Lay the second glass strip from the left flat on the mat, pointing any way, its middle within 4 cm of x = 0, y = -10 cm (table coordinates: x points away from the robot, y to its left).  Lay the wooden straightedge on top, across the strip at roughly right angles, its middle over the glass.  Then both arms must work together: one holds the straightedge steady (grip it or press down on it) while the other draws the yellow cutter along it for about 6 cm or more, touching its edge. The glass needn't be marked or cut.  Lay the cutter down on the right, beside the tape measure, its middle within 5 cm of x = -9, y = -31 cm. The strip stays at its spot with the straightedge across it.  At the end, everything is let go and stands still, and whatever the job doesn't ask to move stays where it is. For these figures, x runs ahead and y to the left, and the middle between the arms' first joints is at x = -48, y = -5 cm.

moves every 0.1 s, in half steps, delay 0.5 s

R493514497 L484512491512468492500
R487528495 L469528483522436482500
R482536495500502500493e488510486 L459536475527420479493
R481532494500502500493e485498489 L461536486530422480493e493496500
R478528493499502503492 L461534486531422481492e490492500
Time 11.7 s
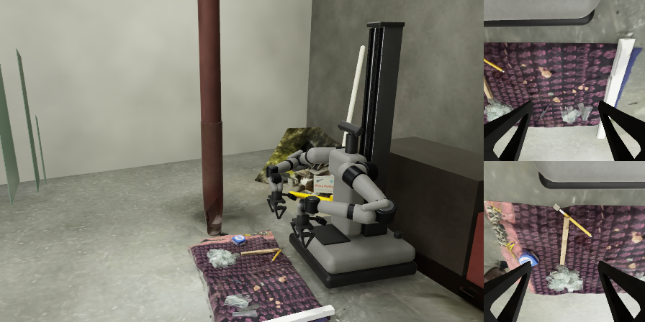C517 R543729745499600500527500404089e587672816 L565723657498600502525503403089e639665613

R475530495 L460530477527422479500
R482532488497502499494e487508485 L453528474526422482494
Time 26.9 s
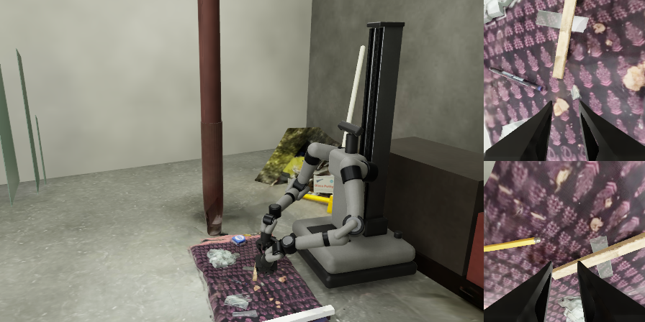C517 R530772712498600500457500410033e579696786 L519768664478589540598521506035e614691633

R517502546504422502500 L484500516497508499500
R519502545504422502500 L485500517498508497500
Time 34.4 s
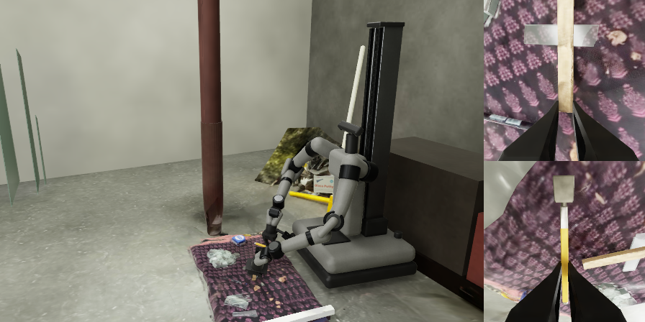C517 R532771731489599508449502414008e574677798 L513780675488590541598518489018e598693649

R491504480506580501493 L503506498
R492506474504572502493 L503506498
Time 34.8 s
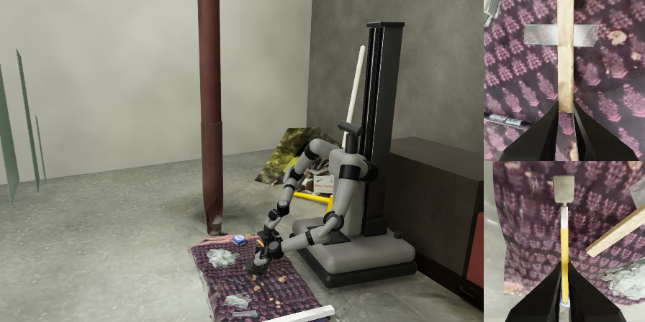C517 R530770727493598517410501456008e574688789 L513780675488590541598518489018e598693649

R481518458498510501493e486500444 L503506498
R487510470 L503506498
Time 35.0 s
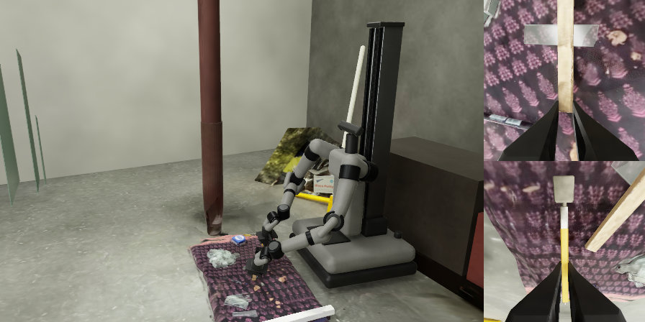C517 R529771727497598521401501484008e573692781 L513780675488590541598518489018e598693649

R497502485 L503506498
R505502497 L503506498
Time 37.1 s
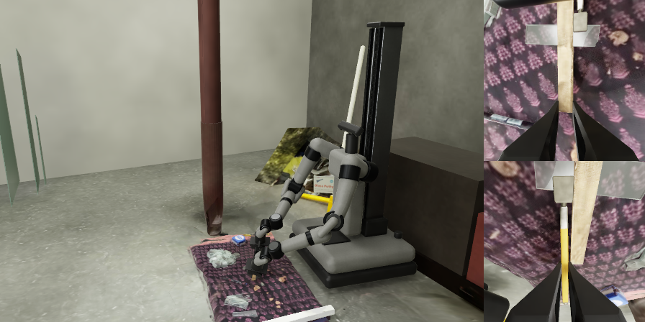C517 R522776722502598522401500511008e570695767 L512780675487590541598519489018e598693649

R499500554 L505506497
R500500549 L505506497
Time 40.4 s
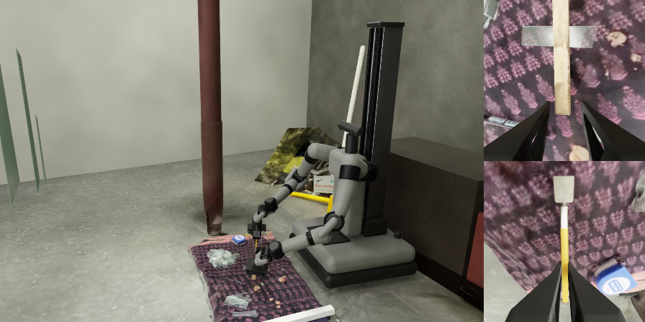C517 R518775754498600508400498504008e581691798 L513781676487590541597519488041e598693649

hold
R495510528493498497493 L499482496
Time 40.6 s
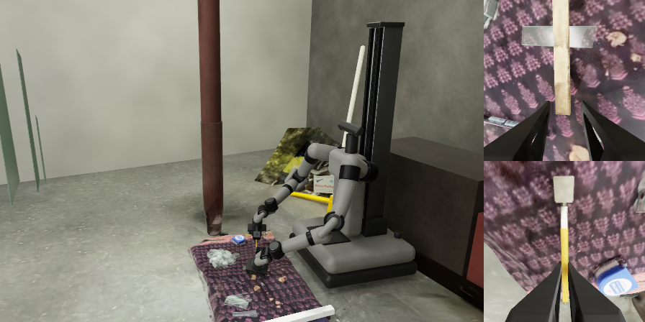C517 R518775753498600508400498504008e581691798 L513781676487590541597519488041e598693649

R487518555486494497493 L498464494
R491526550492496498493 L499452491
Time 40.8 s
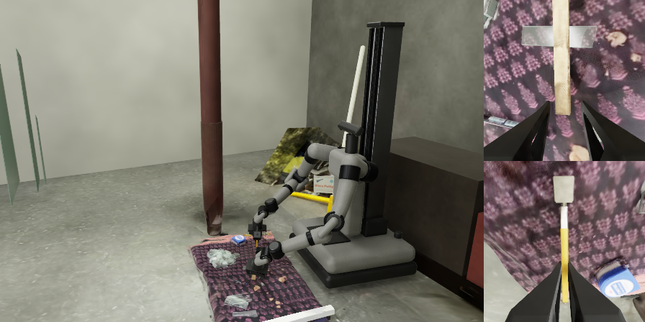C517 R518775753498600508400498504008e582691798 L513781676487590541597519488041e599693648

R503530529 L484436487
R510526493 L492416474
R503518486 L504400461
R499512496 L499428460
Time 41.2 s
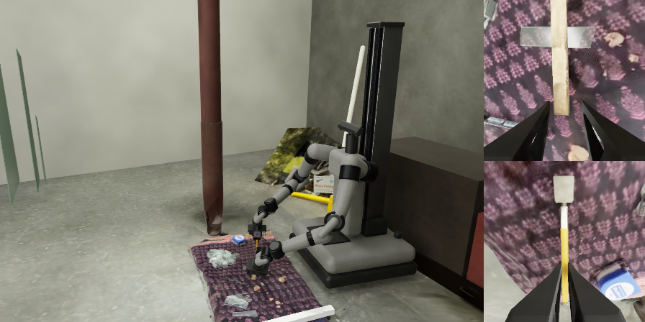C517 R517777756499600502400499502008e583690800 L515780676490591541598517488042e600693647

R497510502 L491464472
R496504498498498501520 L488482496
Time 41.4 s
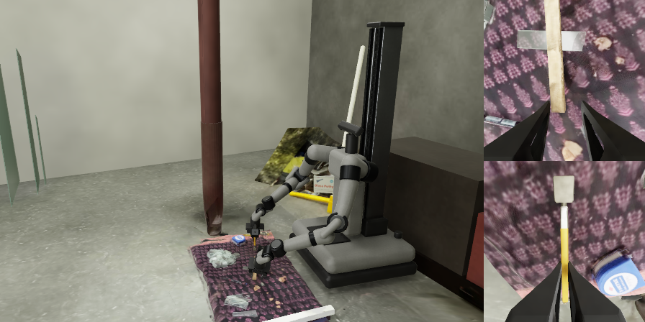C517 R517780763500600504400500503008e584691801 L516776676490591541598517488042e603693644

R496502498498500501520 L488482501
R497500499500500500517 L486482500
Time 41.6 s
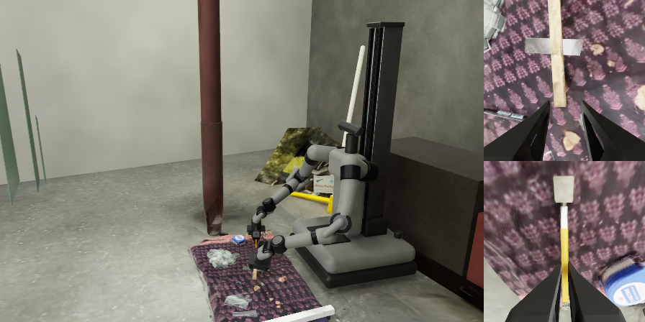C517 R518782760501600503400500502008e585692800 L518768674490590542598517488042e606691639

R497500499 L487484499
R500502500 L487484499
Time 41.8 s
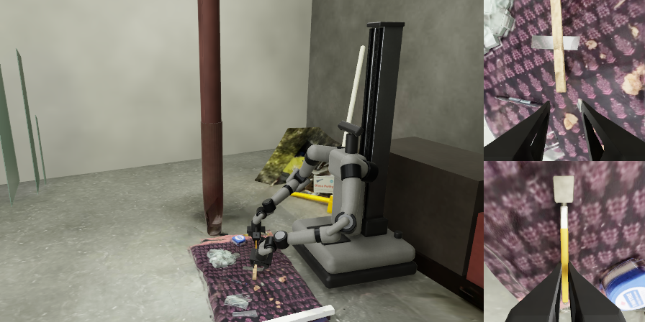C517 R518782761500600503400500502008e585692800 L517765671488591541598518488042e608689636

L490488500
L493492497
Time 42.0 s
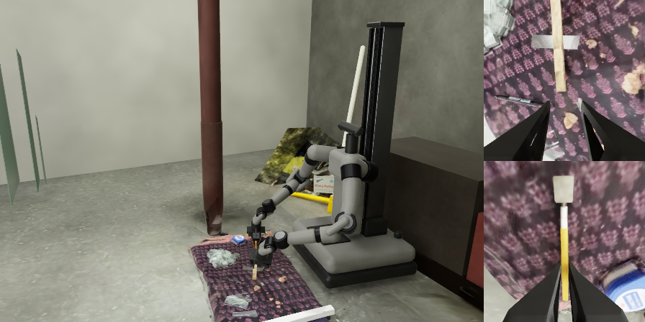C517 R517782760500600503400500502024e585692800 L518765671489591540598518488042e608689636

L496496498
L497498499
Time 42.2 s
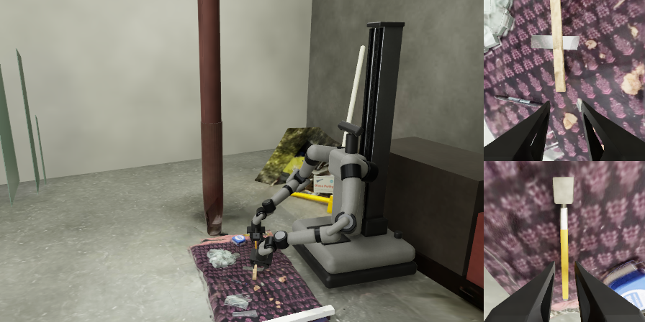C517 R517783760500600503400500502026e585692800 L518765671489591541598518488042e608689636

hold
L498496501
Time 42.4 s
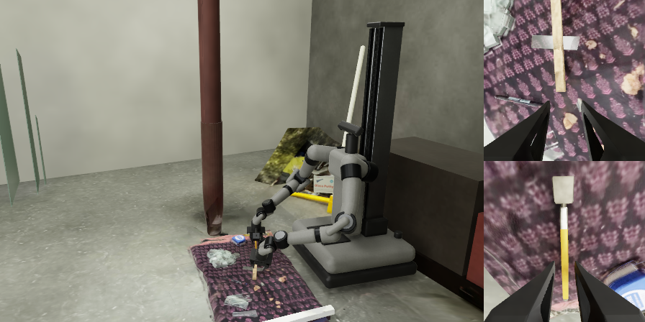C517 R517783760500600503400500502026e585692800 L517765671489591541598518488042e608689636

hold
hold
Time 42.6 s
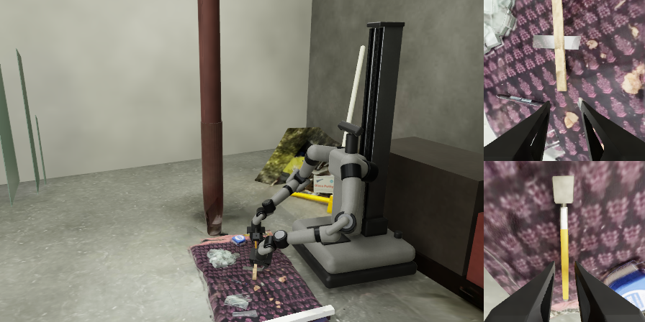C517 R517783761500600503400500502026e585692800 L517764671488591541598518488042e608689636

R500474500
R500448500
R499406498
R498384501
R498422501
R501474504
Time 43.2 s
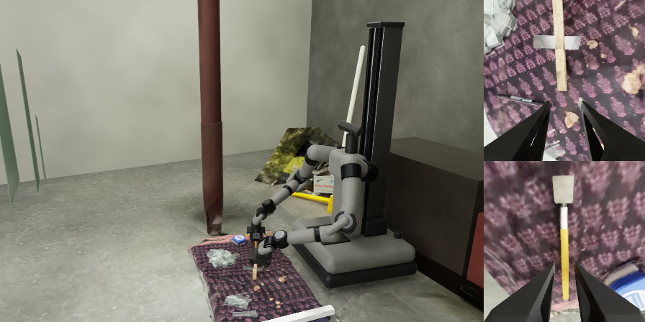C517 R518782760500600502400500502026e585692800 L517764671488591541598518488042e608689636

R511504505
R514506503
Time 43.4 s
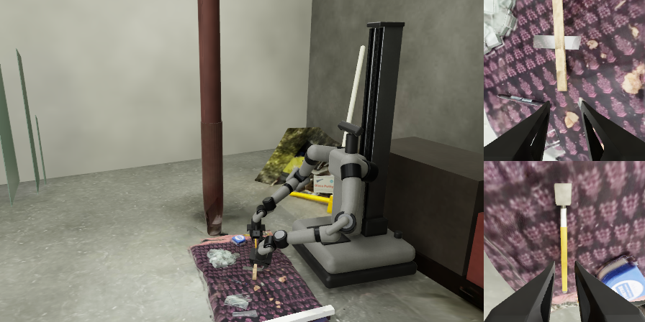C517 R517774760500600502400500502026e584688803 L517764671488591541598518488042e608689636

R510504500
R509504499
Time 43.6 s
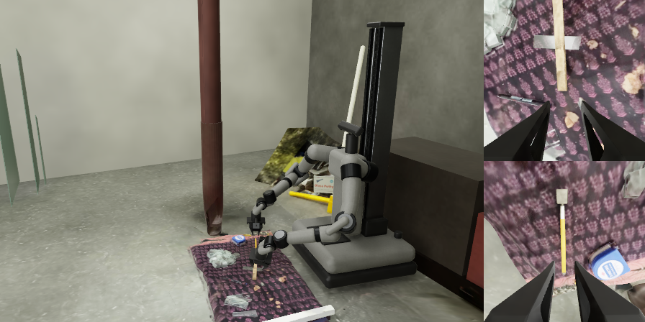C517 R515763759497600502400497501026e583684806 L517764671488591541598518488042e608689636

R506502498
R506502501
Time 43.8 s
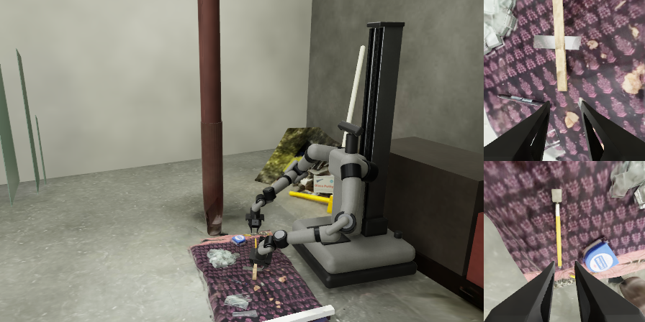C517 R515763760497600503400497501026e583682806 L517764671488591541598518488042e608689636

hold
hold
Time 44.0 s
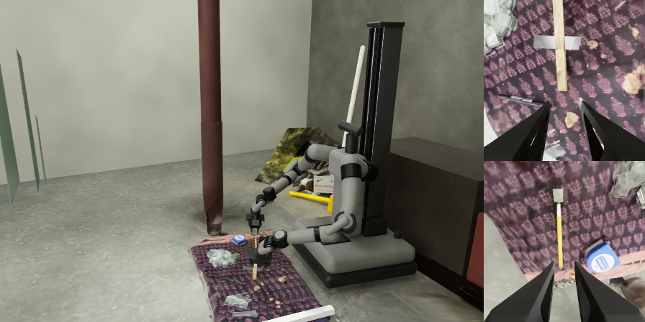C517 R516763760498600502400498501026e583682806 L517764671488591541598518488042e608689636

hold
hold
